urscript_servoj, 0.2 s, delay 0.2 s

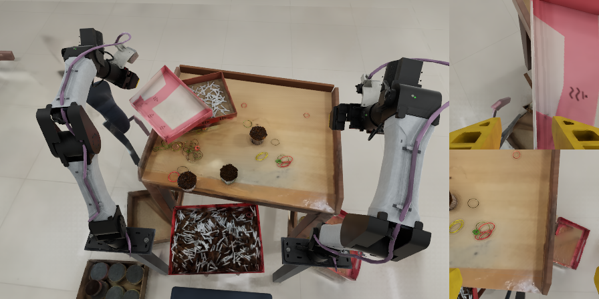R joints -13 77 98 -82 -6 -10, 276 -357 310, 49 -1 -87, -2 -100 0, 94. L joints 11 118 115 -56 21 33, 510 345 201, 53 -27 -80, -47 -88 -2, 35. Camera -177 -38 881, 52 4 -85, 7 -100 0
servoj([-0.2297, 1.3385, 1.7062, -1.4383, -0.1043, -0.1794]) # right
rq_move(0) # right
servoj([0.1874, 2.0600, 2.0015, -0.9799, 0.3681, 0.5840]) # left
rq_move(160) # left

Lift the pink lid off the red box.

servoj([0.1537, 2.0992, 2.0038, -0.9698, 0.3161, 0.5724]) # left
rq_move(162) # left
